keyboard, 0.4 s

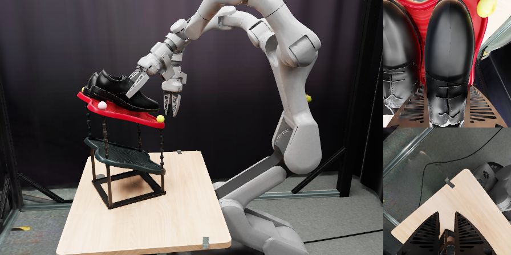R -106 580 1811, -8 99 -11, 83 1 -56, 36. L -260 365 1412, -68 64 -36, 46 -1 -89, 93. Camera 816, 0 34 94, 100 0 0

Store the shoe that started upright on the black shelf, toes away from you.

R> d19 r9 s50 q8 L> d42 r4 w5 e10 l4 x41
